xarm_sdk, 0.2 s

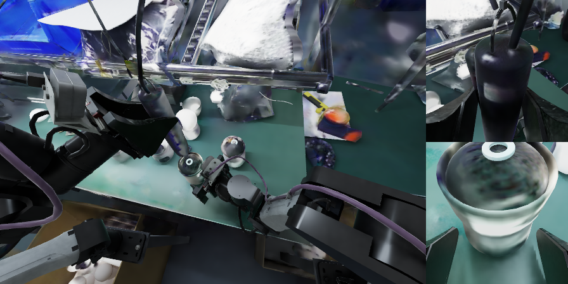R 232 100 163, 46 87 -15, 88 -47 0, 87. L 248 122 469, 75 -65 10, -66 -75 0, 46. Camera 60 -24 695, 49 16 -86, 13 -99 -11
right.set_servo_cartesian([231.6, 100.4, 163.0, -179.2, -81.2, 61.4])
right.set_gripper_position(848)
left.set_servo_cartesian([247.6, 121.6, 469.0, 2.3, -84.3, 136.7])
left.set_gripper_position(447)

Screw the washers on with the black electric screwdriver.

right.set_servo_cartesian([217.4, 71.0, 203.5, -176.9, -84.5, 59.1])
left.set_servo_cartesian([247.5, 121.6, 469.0, 3.1, -84.3, 135.9])
left.set_gripper_position(19)
